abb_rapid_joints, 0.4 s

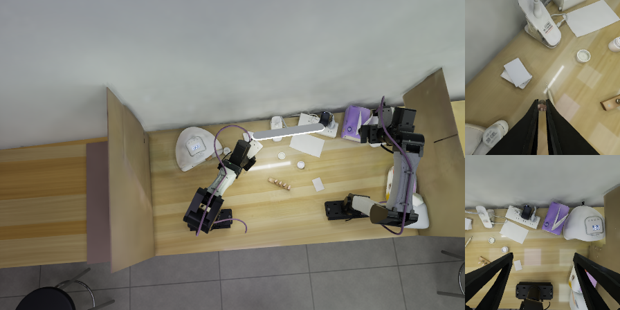R joints -12 75 90 -79 -5 -11, 276 -350 305, 44 0 -90, 1 -100 0, 90. L joints -32 83 35 -6 10 14, 273 108 74, 41 -45 -80, -75 -66 -1, 10. Camera -39 212 1423, 22 -2 -97, -7 -100 0
T_ROB_R: MoveAbsJ [-12.0,75.4,89.9,-79.1,-5.4,-11.4], vmax, fine, tool0;
T_ROB_R: g_MoveTo 89.6;
T_ROB_L: MoveAbsJ [-31.9,82.8,34.9,-5.8,9.5,14.2], vmax, fine, tool0;
T_ROB_L: g_MoveTo 9.8;

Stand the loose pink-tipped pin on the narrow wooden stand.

T_ROB_L: MoveAbsJ [-36.9,82.2,33.4,-9.3,19.5,28.3], vmax, fine, tool0;
T_ROB_L: g_MoveTo 4.2;
